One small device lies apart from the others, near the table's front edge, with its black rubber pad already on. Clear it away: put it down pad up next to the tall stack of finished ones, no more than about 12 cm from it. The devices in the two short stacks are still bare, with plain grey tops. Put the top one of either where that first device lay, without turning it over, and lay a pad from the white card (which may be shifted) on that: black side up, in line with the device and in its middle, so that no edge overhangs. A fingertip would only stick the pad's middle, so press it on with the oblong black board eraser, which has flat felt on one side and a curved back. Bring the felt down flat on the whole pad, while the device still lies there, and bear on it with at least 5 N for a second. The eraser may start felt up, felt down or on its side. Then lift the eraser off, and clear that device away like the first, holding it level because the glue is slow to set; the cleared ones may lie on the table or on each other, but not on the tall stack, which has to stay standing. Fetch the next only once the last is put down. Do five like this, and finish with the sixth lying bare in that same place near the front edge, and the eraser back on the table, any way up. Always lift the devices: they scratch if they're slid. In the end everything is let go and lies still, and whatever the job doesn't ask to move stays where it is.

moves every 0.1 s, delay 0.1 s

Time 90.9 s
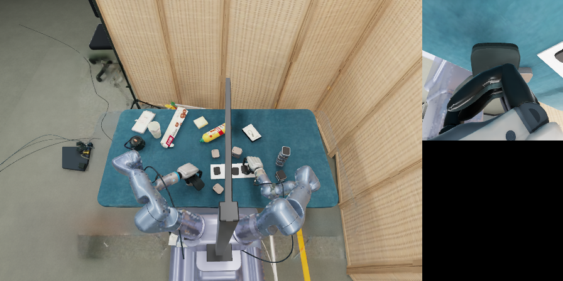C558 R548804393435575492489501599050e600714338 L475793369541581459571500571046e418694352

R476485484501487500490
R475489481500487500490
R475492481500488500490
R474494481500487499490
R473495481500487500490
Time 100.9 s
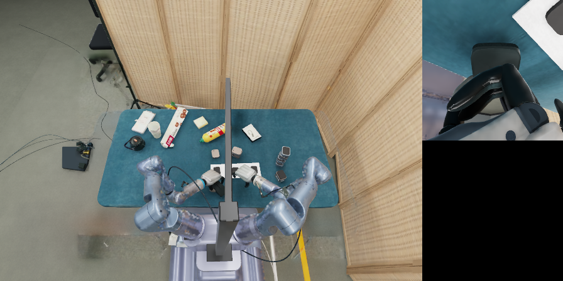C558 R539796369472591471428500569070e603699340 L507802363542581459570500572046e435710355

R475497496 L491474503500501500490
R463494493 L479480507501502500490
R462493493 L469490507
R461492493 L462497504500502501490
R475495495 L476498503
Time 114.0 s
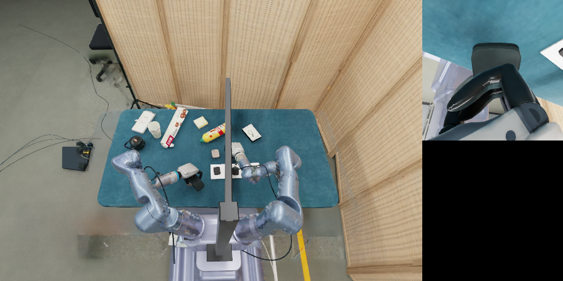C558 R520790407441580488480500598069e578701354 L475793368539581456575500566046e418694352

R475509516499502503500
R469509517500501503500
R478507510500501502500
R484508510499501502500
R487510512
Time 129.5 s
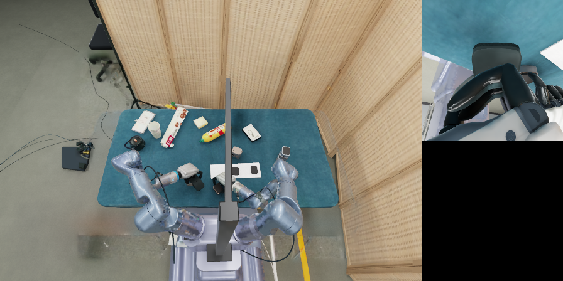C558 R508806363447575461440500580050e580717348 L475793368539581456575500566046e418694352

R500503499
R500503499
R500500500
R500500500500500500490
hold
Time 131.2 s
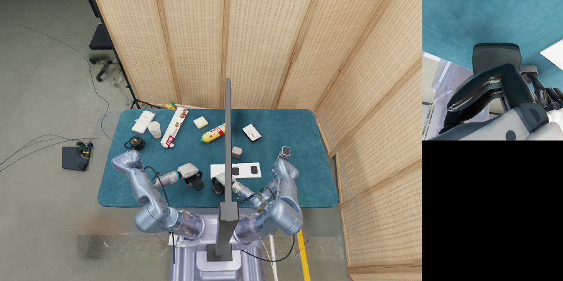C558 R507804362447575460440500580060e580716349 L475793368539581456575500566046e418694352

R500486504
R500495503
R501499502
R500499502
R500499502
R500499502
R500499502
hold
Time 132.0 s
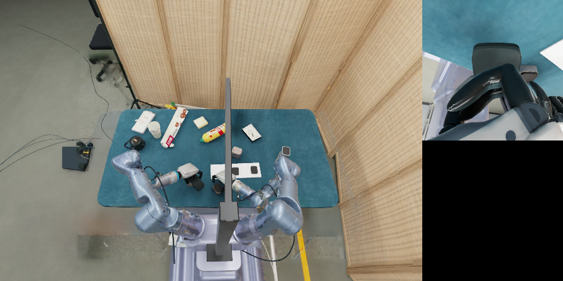C558 R507799363447575461440499580060e581712350 L475793368539581456575500566046e418694352

hold
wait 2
R512499502500500500514 L513502498
R523498505500500500514 L526503496500502500490
R532499506500500499508 L536502493499503499490
R533498505 L536501494
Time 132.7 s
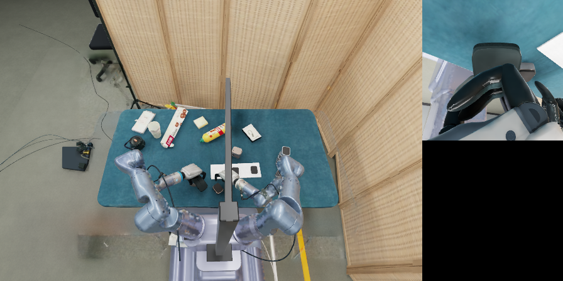C558 R514798365446575461441499580070e585709349 L483794367538581456577500564046e421695354

R534498505 L537501493499502500490
R522500503 L524500495
R522500503 L524502495
R526499503 L529505495500501500490
R531500506 L534504493499502499490
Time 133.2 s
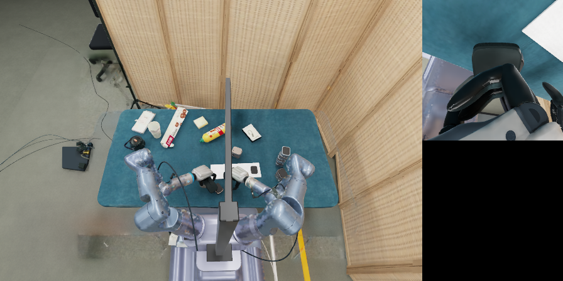C558 R527797367446574461441499580070e593703347 L498795365536581455578500563046e429699356

R522500503 L523503495
R518500502 L514508498500501500490
R517500501 L509513499
R517501502 L508513498
R513501501 L507510498499501499490
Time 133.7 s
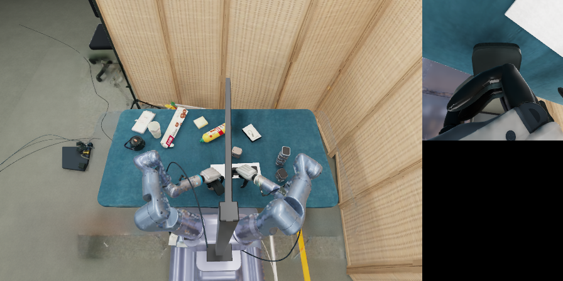C558 R536796369446575461440499580070e597699346 L506800364536581454579500561046e435704357

R511501500 L505509498
R507501499 L502505499
R504501499 L501504498
R502501499 L500505500
R502502499 L499506498
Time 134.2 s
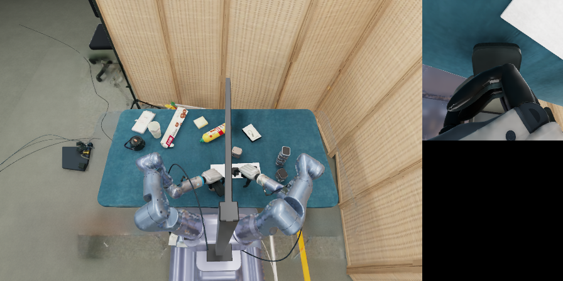C558 R539796370446575461440499580070e598698345 L507802364536581453580499561046e436707356

R501502498 L498506497
R501502498 L497506497
R500501498 L496507497
L496507497
L496506496
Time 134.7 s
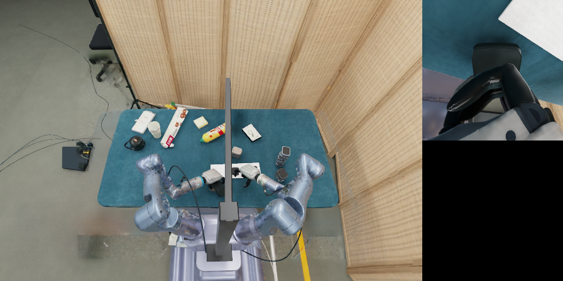C558 R539796370447575461440499580070e598698345 L507803364538581454579498561046e436708356

L495506496
L495506496
L495506496
L495506496
L495506496
L495506496
L495506496
L495506496
L495506496
L495506496
L495506496
L495506496
L495506496
L495506496
L495506496
L495506496
L496504497
L497502498
L498500498
L499497499
L499495500
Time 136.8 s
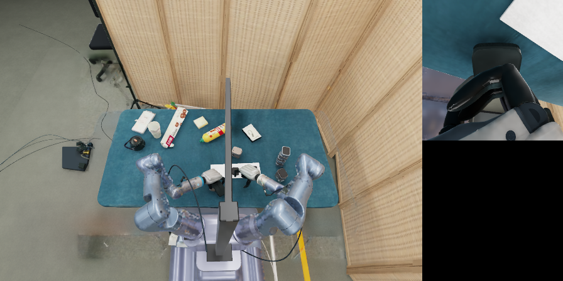C558 R539796369447575461440499580070e598699345 L507803364536581453580500561046e436707356

R500499500 L500492501
R489499498 L500487500
R479500497501500499500 L499483500500498500490
R466497495501500499500 L491483500501496500490
R463494495501500499500 L485485499501496500490
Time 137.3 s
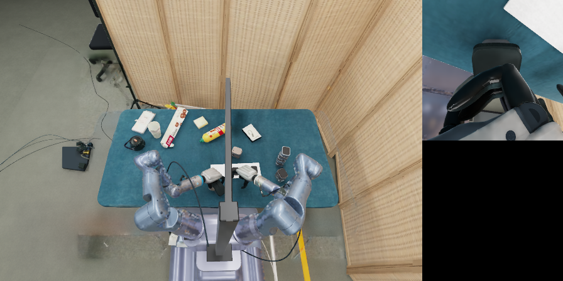C558 R534797368449577462440500580070e596700346 L506797363536581453579500562046e434703357

R466493495501500500500 L483490498500496500490
R467495496501500499500 L479495497500496500490
R464497495501501499500 L475498496500496500490
R463496494501500499500 L474499496500496501490
R468502495 L471500494500495500490
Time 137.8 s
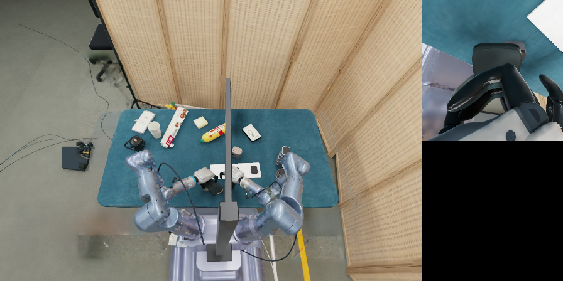C558 R515795365452580463439500580070e586706350 L494793361540581457574500568046e426700355

R474506497501500500500 L469501494500495500490
R483506498 L476502495500496500490
R491504500 L482500496500496500490
R497505502 L483500496500497500490
R499505502501501499500 L483500497500497500490
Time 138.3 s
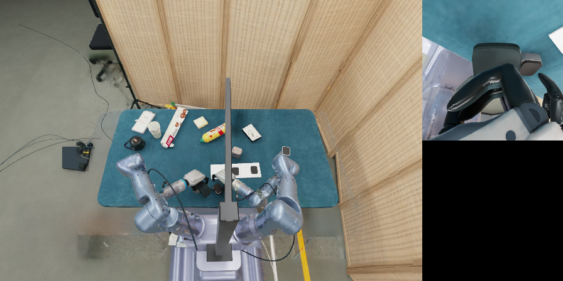C558 R508798364452580464439500580070e579711351 L483794359542581460569500573046e419701351

R499504500 L486500498
L492500499
R499500502 L494500499500499500490
R500501502 L493500499
L491500499500498500490
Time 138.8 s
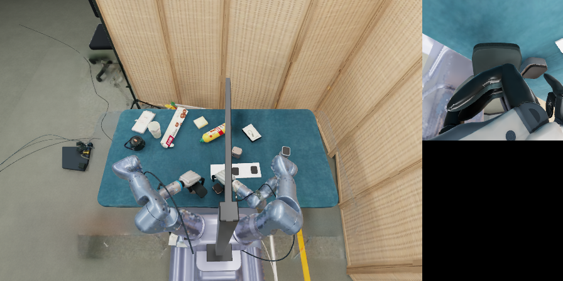C558 R508799363453581465440500580070e578712351 L478794358544581460567500574046e416700349

L492499499
R499501501 L493499499
L493499499500499500490
L496500499
L498500500
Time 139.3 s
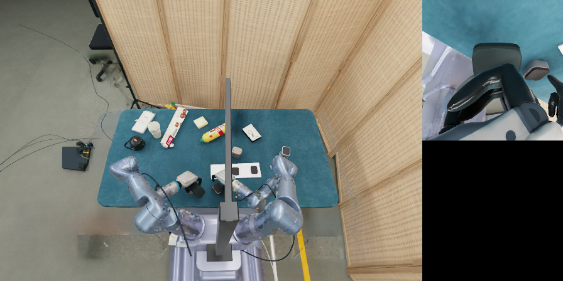C558 R508800364453581465440500580070e578713351 L475793357544581461566500575046e414700348

hold
hold
R500509499
R499517498500501500500
R500522497
R500522498
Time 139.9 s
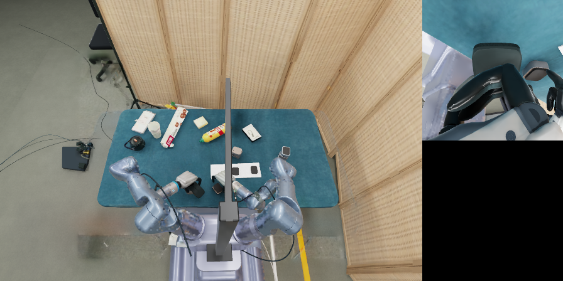C558 R507804364452581465441499580071e577716349 L475793357544581461566500575046e414700348

R501516499500500500494
R500509499499500500494
R500504500500500500489
R500502500500500500491
R500501499500500500493
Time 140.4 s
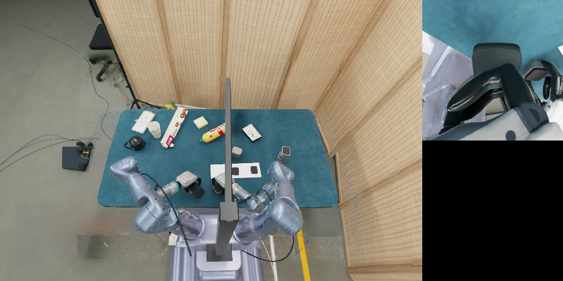C558 R507810363452581465441500581062e576720347 L475793357544581461566500575046e414700348

R501500500500500499495
R501500500500500499493
R500500500500500500495
R500500500500500500486
R501500500500499500486
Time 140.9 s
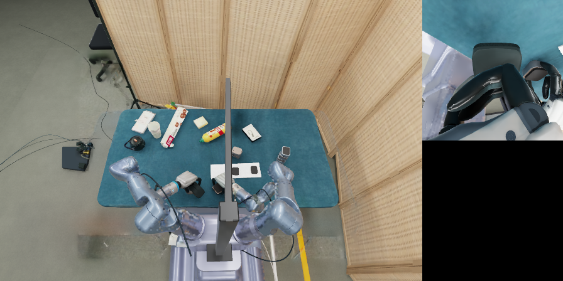C558 R507810363452581465441500581057e576720348 L475793357544581461566500575046e414700348

R501496500500499500486
R501492501
R501481498
R501472496501499500490
R510462491501497501490
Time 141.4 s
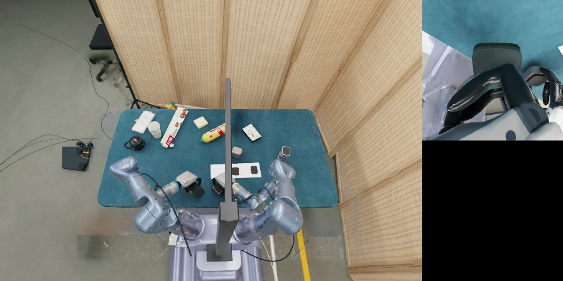C558 R508803361454581464439501579057e579714349 L475793357544581461566500575046e414700348

R520457487500496501490
R533459489
R540463492501498500490
R540473497
R536481500
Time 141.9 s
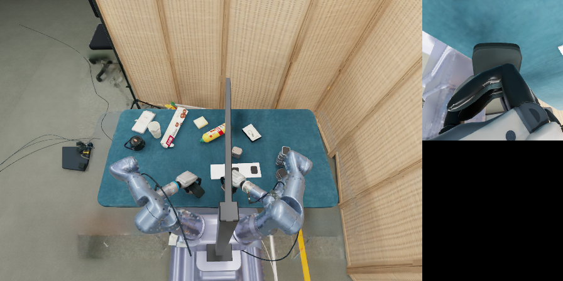C558 R523785356455581462436500577057e591698350 L475793357544581461566500575046e414700348

R534484499
R522490499
R522493501
R528491501499501500490
R538490504
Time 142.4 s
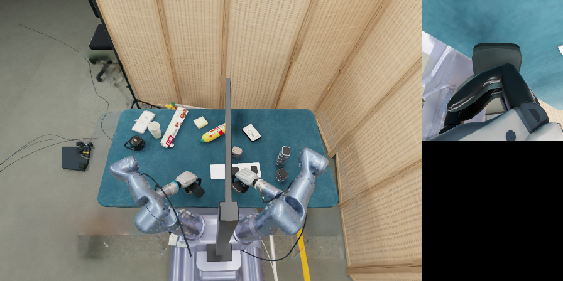C558 R537779356454580462436500577057e600687345 L475793357544581461566500575046e414700348

R523494502e514485487
R524496503501501499490e513489487
R529494503501503501490
R538495506501503499490
R523497503
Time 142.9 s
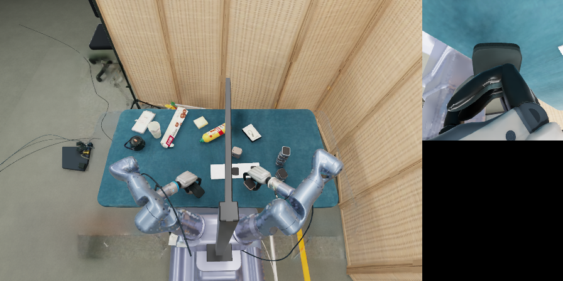C558 R551776358453580463439500579057e606679339 L475793357544581461566500575046e414700348

R524498504501502499490
R530497504500504500490
R538498507501504499490
R522498504
R523500505501503499490
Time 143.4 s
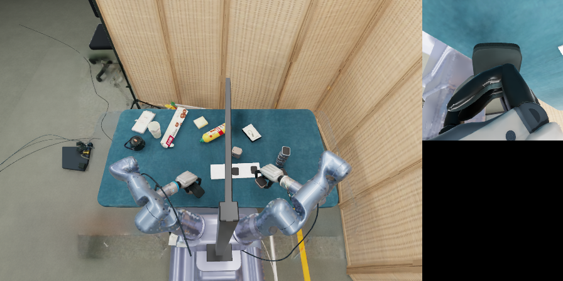C558 R566776360452581466443500582057e609675334 L475793357544581461566500575046e414700348

R529500507500505500490
R538501508500506499490
R523500504501503500490
R522502505501504500490
R528503508500506500490
